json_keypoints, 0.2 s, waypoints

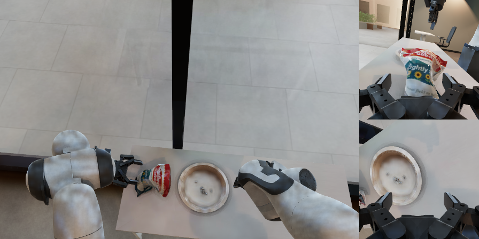R 382 -200 167, 13 33 -94, -38 -86 -35, 85. L 462 229 64, -6 -99 -11, -98 4 18, 85. Camera 80 54 1240, 49 1 -87, 6 -100 2
{"right": {"points": [366.4, -238.8, 279.4, 402.1, -154.9, 185.4, 362.1, -244.6, 148.6]}, "left": {"points": [469.5, 348.2, 77.9, 410.9, 231.1, 73.9, 514.1, 227.2, 54.9]}}

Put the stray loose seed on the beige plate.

{"right": {"points": [342.0, -273.7, 295.5, 370.0, -182.7, 205.6, 346.4, -276.4, 164.6]}, "left": {"points": [470.1, 377.2, 96.0, 408.8, 261.4, 94.1, 511.5, 255.0, 73.3]}}
